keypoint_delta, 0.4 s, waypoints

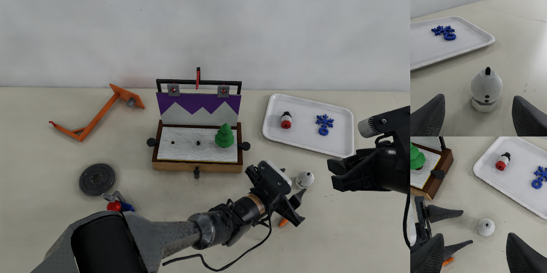R 255 392 227, -20 76 61, 95 -1 31, 55. L 208 571 269, 76 33 56, 59 -1 -81, 61. Camera 628, 0 81 58, 100 0 0

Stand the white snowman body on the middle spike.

R500500500505501500496501498 L514508500503501495499501503
